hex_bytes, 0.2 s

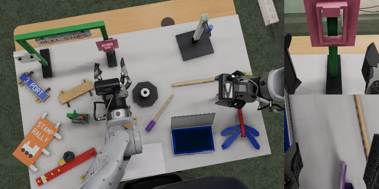R 227 1036 186, -70 71 3, 4 0 100, 66. L -98 1041 276, -19 0 98, 98 1 19, 66. Camera 1186, 0 99 17, 100 0 0

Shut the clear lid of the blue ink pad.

8008008008008008007397FE8087C57F98027FB733
